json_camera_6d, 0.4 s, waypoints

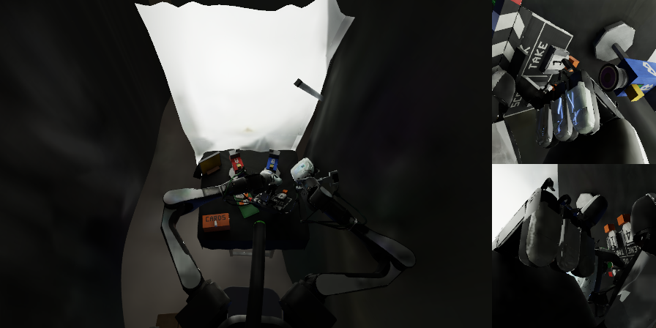R 267 78 1088, 15 49 86, 33 80 -51, 27, tips 33 97 65, 35 45 71, 21 72 4, 37 72 -9, 51 70 -22. L 96 161 1167, 24 91 35, 56 -42 71, 5, tips 28 -87 78, 25 -55 80, 14 -73 20, 29 -74 7, 44 -78 -6. Camera 1182, -1 -54 -84
{"right": {"position": [0.267, 0.078, 1.088], "rotation": [0.934, -0.355, 0.044, 0.326, 0.795, -0.511], "gripper": 0.027, "thumb": [0.033, 0.097, 0.065], "index": [0.035, 0.045, 0.071], "middle": [0.021, 0.072, 0.004], "ring": [0.037, 0.072, -0.009], "little": [0.051, 0.070, -0.022]}, "left": {"position": [0.096, 0.161, 1.167], "rotation": [-0.792, -0.024, 0.609, 0.561, -0.420, 0.713], "gripper": 0.005, "thumb": [0.028, -0.087, 0.078], "index": [0.025, -0.055, 0.080], "middle": [0.014, -0.073, 0.020], "ring": [0.029, -0.074, 0.007], "little": [0.044, -0.078, -0.006]}}

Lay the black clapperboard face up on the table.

{"right": {"position": [0.306, 0.063, 1.087], "rotation": [0.922, -0.330, 0.203, 0.388, 0.773, -0.502], "gripper": 0.034, "thumb": [0.033, 0.096, 0.065], "index": [0.035, 0.046, 0.070], "middle": [0.020, 0.072, 0.004], "ring": [0.037, 0.072, -0.009], "little": [0.051, 0.070, -0.022]}, "left": {"position": [0.113, 0.173, 1.188], "rotation": [-0.710, -0.233, 0.664, 0.678, -0.478, 0.558], "gripper": 0.000, "thumb": [0.028, -0.087, 0.078], "index": [0.025, -0.055, 0.080], "middle": [0.014, -0.073, 0.020], "ring": [0.029, -0.074, 0.007], "little": [0.044, -0.078, -0.006]}}
